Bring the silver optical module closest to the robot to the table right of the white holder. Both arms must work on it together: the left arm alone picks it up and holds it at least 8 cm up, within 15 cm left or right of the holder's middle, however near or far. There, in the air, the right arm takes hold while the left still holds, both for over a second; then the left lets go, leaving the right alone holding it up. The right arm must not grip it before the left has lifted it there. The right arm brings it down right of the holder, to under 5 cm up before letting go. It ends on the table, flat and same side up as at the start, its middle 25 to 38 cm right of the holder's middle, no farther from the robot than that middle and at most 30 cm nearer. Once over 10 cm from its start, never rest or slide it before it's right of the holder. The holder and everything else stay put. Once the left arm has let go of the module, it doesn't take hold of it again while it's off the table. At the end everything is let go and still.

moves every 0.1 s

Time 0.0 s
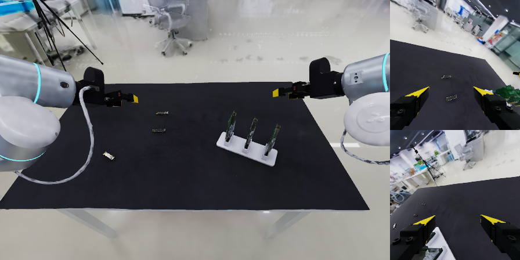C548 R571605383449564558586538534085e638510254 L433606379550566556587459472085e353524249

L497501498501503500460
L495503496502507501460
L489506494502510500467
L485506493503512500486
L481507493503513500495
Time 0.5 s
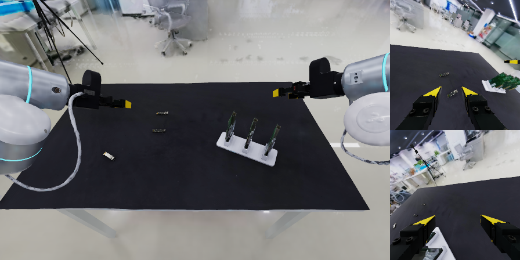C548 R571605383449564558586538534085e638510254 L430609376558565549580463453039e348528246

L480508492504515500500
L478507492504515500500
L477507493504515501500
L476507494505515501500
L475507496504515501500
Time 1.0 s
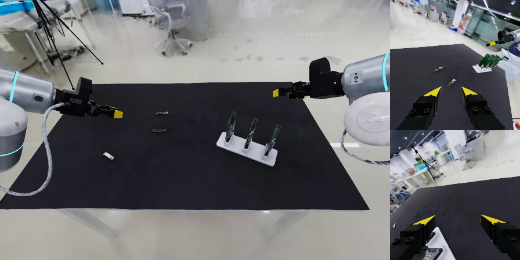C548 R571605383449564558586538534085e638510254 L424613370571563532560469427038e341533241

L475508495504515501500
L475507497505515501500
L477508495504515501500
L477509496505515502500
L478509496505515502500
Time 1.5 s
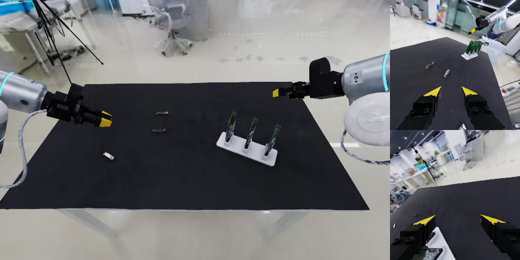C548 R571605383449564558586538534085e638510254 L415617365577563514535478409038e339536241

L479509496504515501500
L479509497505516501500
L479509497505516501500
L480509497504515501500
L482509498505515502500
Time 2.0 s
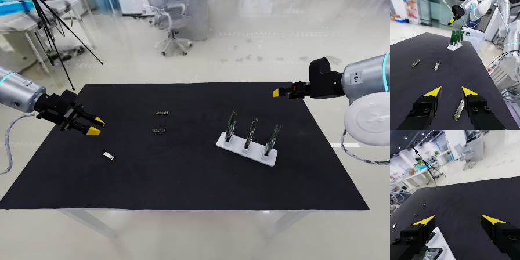C548 R571605383449564558586538534085e638510254 L406622359576564494504486401038e338542245

L484509498505516502500
L487508498505517501500
L489509500505517501500
L491509500505516501500
L493514498505516501500
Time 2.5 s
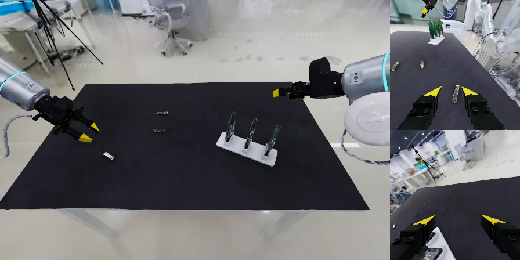C548 R571605383449564558586538534085e638510254 L400627355570568476472494404038e339548251

L493519496504515501500
L497514498502509501500
L500513500502506501500
L502513498502507500500
L503513497501506500500
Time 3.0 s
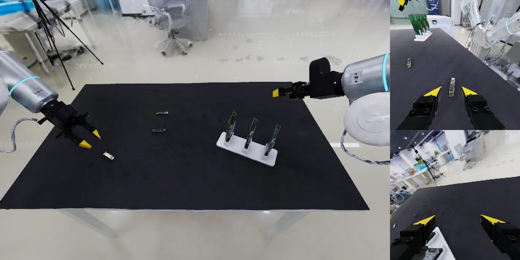C548 R571605383449564558586538534085e638510254 L398634353564570468457498410038e340552255

L503512498501505500500
L502508499501503500500
L502506500500502500500
L502506499500503500500
L503506499501503500500
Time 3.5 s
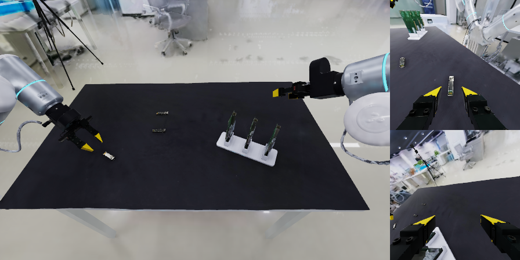C548 R571605383449564558586538534085e638510254 L399638353562570465452500412038e341554257

L503506500501502501500
L503506499500502501500
L504505499500503500500
L503503500
L501501501
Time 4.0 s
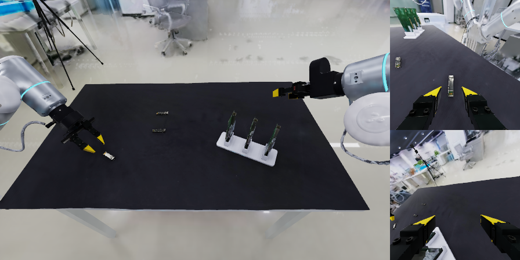C548 R571605383449564558586538534085e638510254 L400640352561571464449500414038e342555258

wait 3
L502502499
L503503499
L504505498
L503504498
L503504497
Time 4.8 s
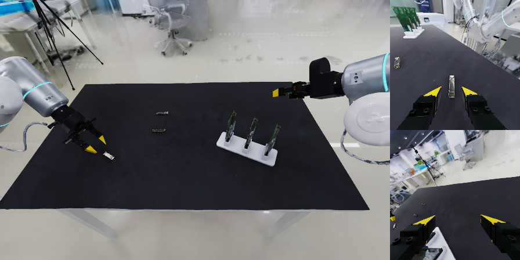C548 R571605383449564558586538534085e638510254 L401641353560571464449500414038e342555259

L503505497
L503506497
L501505497
L501505497
L502506498
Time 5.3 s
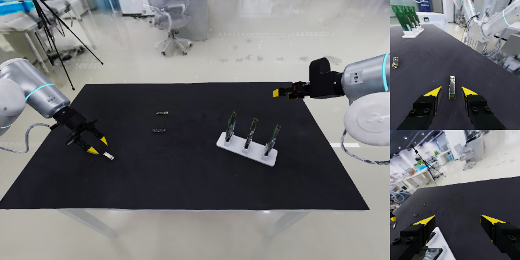C548 R571605383449564558586538534085e638510254 L402642352560571464449500414038e342555259

L502507497
L502505497
L501506497
L501506498
L502507497
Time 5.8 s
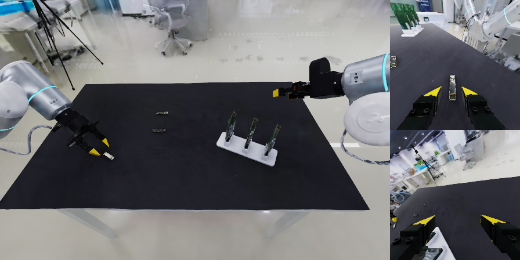C548 R571605383449564558586538534085e638510254 L403644352560571464449500414038e341556259

L502505497
L501506497
L501506497
L501506497
L501506497
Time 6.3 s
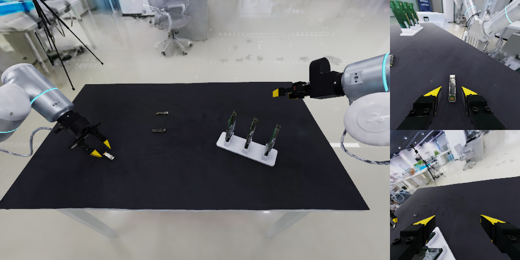C548 R571605383449564558586538534085e638510254 L404646351560571464449500414038e341557259

L501506498
L501505497
L501504497
L500503498
L499503499
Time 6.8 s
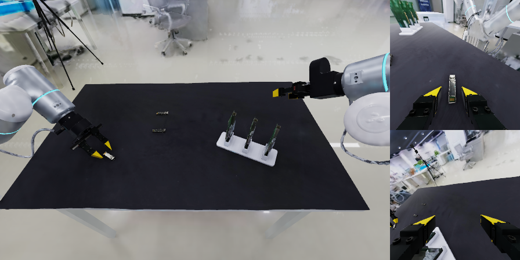C548 R571605383449564558586538534085e638510254 L404647351560571464449500414038e341557259

L499502499
L499502499
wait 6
L500500500500500500462
L500500500500500500462
L500500500500500500477
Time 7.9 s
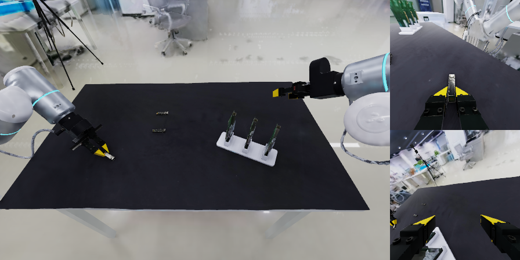C548 R571605383449564558586538534085e638510254 L404648351560571464449500414013e341557259

L500500500500500500488
L500500500500500500488
L500500500500500500488
R499499494500499499460 L501489500
R499498488501498499460 L501479500
R498496482502496499461 L504467500
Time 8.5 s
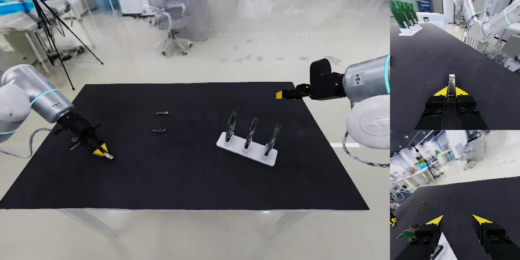C548 R571605380449564557586537536047e639509252 L404644350561570463449499414013e341556258

R498495478502496498480 L508459501
R499495482501497499492 L509465500
R498494481501496499500 L518472498
R498494480502496498500 L527476494
R498494477502496498500 L534476491
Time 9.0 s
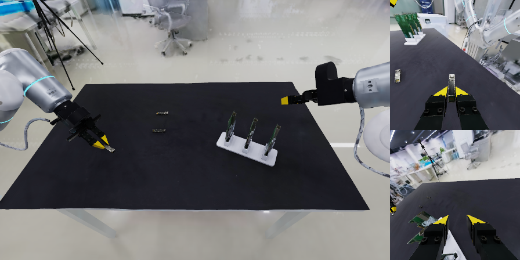C548 R570603371447564555584533543033e642508245 L412631349561571464450499413013e342549256

R498496484 L523483494
R499495485501497499500 L524489493
R498495482501496499500 L530492493
R498495478501496499500 L538492488
R499496485 L528493491
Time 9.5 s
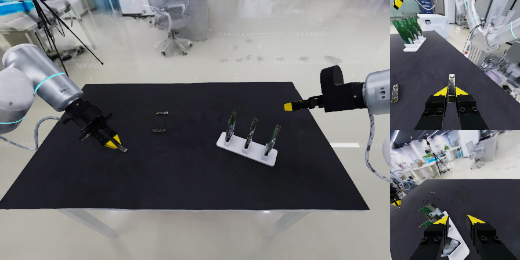C548 R569601362445565553582530548033e646507238 L425628345560571464449499414013e343546256

R498496484501498499500 L527493491
R498495481502496498500 L532494493
R497495477502496499500 L539493489
R499496484 L528493491
R498497483500497500500 L529494490
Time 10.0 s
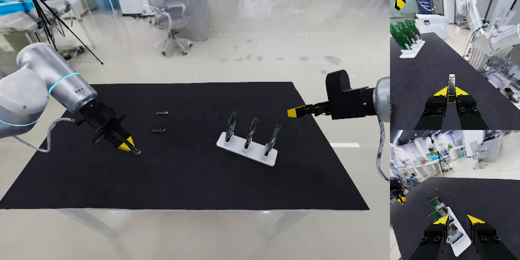C548 R569600354444565552580526553033e649506232 L438626342560571464450499414013e345545257

R498496481501496498500 L533494492
R498496478501496499500e493485483 L540494487
R501501482e484480488 L529495490
R491495477501496500500e473472484 L529495490
R485490472503494499500e470471478 L533495492
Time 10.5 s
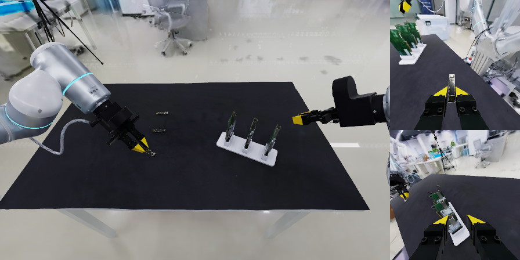C548 R571602348444566550579524557033e648503227 L452625339561571465450499413013e347545260

R485489469503494498500e471472474 L540495488
R486487478503495498500e479480478 L529495490
R489487481503496498500 L528495490
R494492481503496498500 L533495491
R496494480502496498500 L540495487
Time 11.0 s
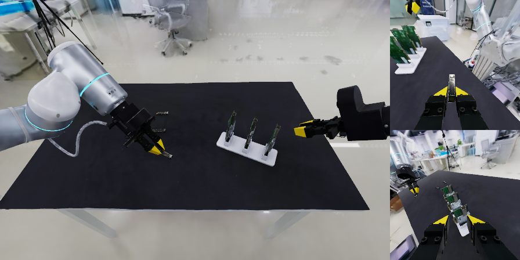C548 R567600336442566547574520564033e640495218 L467624336561571465450499413013e350546264

R497495488502498499500 L529496489
R498495489502498499500 L528496490
R497500482501496498500 L533495491
R497500479502496498500 L540494487
R498498487502498498500 L528496489
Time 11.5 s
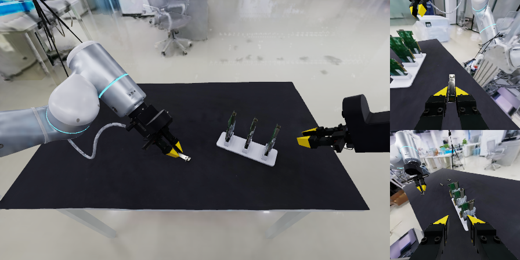C548 R566600329441567545571516569033e635492211 L481622332561571464450500414013e354547269

R498500486501498498500e487493485 L528496490
R498502481502496498500 L533496491
R500501481502496498500 L540495487
R500500488 L528496489
R499500487501498498500 L527496489
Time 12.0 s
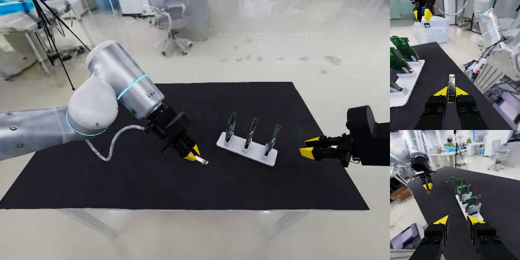C548 R566601321440567543567513573033e631490204 L495621328561571464450500414013e360549274

R498502481502497498500e485494482 L532496491
R497503477502496498500 L539495488
R500500488501498498500 L528496490
R499501489501497498500 L528497490
R495504483502495497500 L532497492
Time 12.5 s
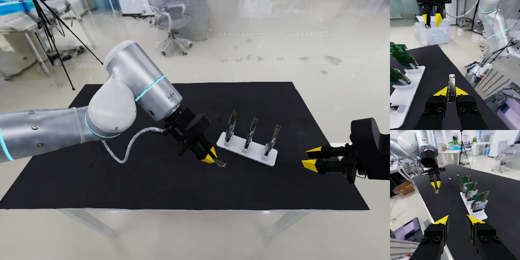C548 R564603313439568541562509578033e626488197 L508620325561571464450499413013e367550280

R493506480502495497500e478494484 L539495488
R496503487501497498500 L528495491
R496504495502498497500 L528496491
R490507496502496497500 L532497492
R487509494501494496500 L537496489
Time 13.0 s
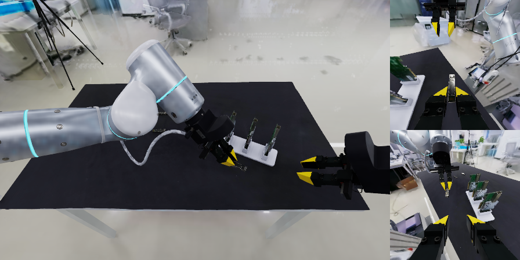C548 R559606307438569539556504582033e620486195 L523618321561571464450499413013e375551285

R492507496501496497500 L528496490
R493506500501497498500 L523497492
R492506503 L521497495
R490506503500498499500e493497514 L520497494
R491506502e489497511 L518497495
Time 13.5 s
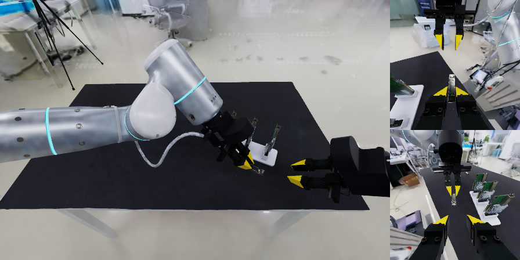C548 R555608307438570537553502585033e617485200 L533617318561571464449500414013e383552289

R496503505501498498500 L514498496
R497502504 L511498497
R497502503e488497504 L509498498
R497502502e484496502 L508498498
R500500505 L507498498
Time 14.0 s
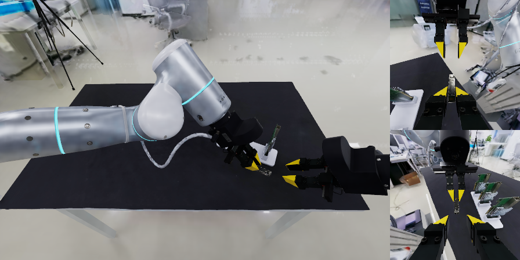C548 R553609308438570536551501586033e613484202 L537617317561571464449500414013e386552290

R500500505500499499500 L507499498
R498501503 L507499499
R499501503e483497500 L506498499
Re483497498 L504498499
R504499505 L503498500
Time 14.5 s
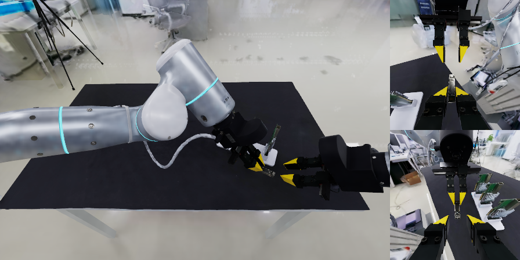C548 R552610309438570535550501587033e609483203 L539617316561571464449500414013e388552291

R502500502 L502499500
hold
hold
hold
R496503501
R492506503
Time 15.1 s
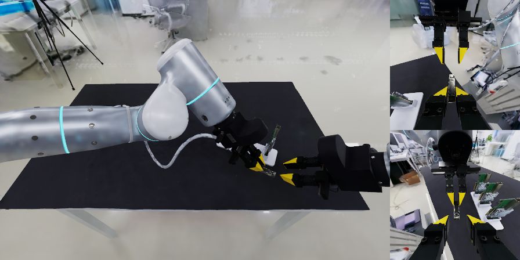C548 R551610309439570536551500586033e608483204 L540617316560571464449500414013e388552291

R489509504
R489510504e484498516
R492508503e481497509
R498505506
R497505505
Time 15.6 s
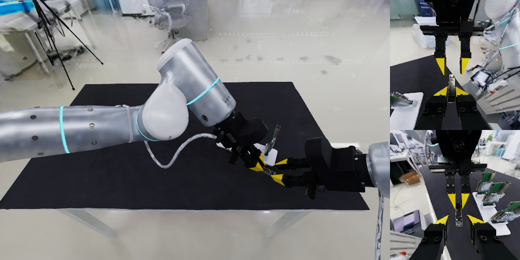C548 R547614311438570535550501586033e603483210 L540617316560571464449500414013e388552291

R496505504
R497505504e486499505
R497504504e484499504
R499504505
R498504503
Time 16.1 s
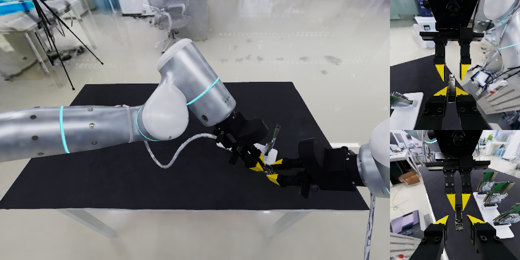C548 R545616312438570535550501586033e599482213 L540617316560571464449500414013e388552291

R499503501501500499467
R500501501501500499467
R500500501500500500482
R499500500500500500489
R499500500500500500489
R499499500500500500489
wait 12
L500500500500499500518
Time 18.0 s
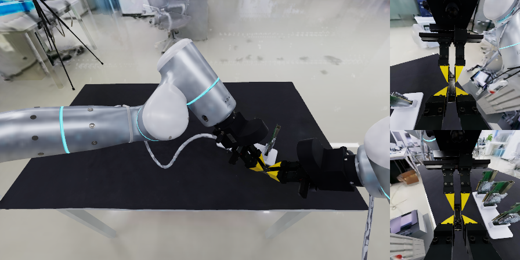C548 R545616312439571536551499586013e597482214 L540617316561571464449500414014e388552291

L500500500500499500518
L499500499500500500514
L499501498
hold
hold
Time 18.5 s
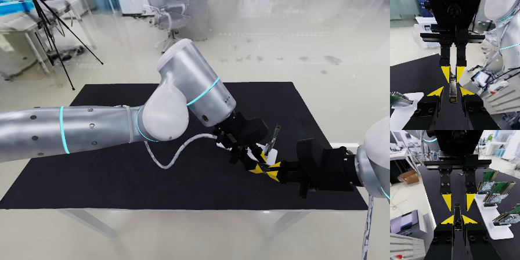C548 R545616312439570536550500586013e598482213 L540617316561571464449500414030e388552290

hold
R510501500500499500490 L493493504
R521502499500498500490 L487486508
R530504498499498501490 L479478514500499500540
R535504497499498502490 L474475517501499499540
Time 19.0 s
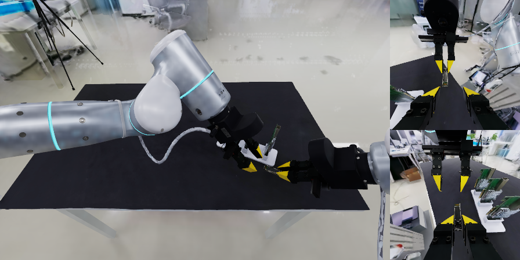C548 R554617312438571533546498589013e604483213 L535611318560571463448499414053e385549288

R529503498 L478479517501498499540
R529503498499500502490e506500494 L476481516500498500522
R533503497499497501490e500499494 L473480515500499500509
R543502502500499500490 L469477519
R529501504 L479485515
